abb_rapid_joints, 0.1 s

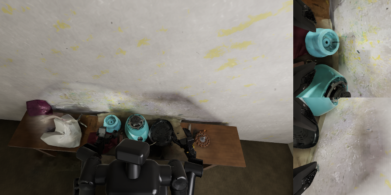R joints 39 -8 -31 -139 -20 23 32, 373 -323 188, 92 28 -26, 28 -96 -1, 82. L joints 20 15 18 -161 46 83 20, 366 231 174, 78 -8 -62, -13 -99 -3, 79. Camera -85 -45 1393, 53 -2 -85, 1 -100 2
T_ROB_R: MoveAbsJ [39.3,-7.8,-30.9,-139.3,-19.8,23.5,31.9], vmax, fine, tool0;
T_ROB_R: g_MoveTo 82.4;
T_ROB_L: MoveAbsJ [20.3,15.3,17.8,-161.1,46.1,82.7,20.4], vmax, fine, tool0;
T_ROB_L: g_MoveTo 79.2;

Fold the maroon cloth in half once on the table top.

T_ROB_L: MoveAbsJ [18.0,10.1,15.6,-159.2,46.3,87.9,24.6], vmax, fine, tool0;
T_ROB_L: g_MoveTo 37.3;
